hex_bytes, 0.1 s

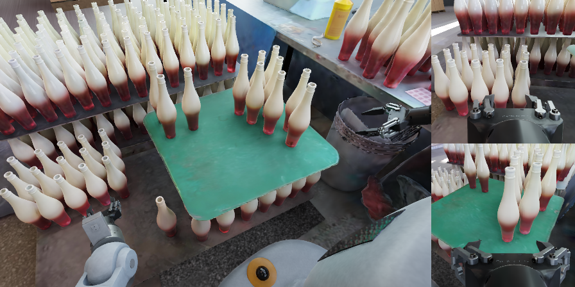R 451 498 546, -69 58 44, 54 0 84, 102. L -367 680 369, -48 44 76, 85 1 53, 59. Camera 705, 0 74 68, 100 0 0

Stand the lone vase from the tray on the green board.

8008008008008008000007CF87E7927CC80D830695
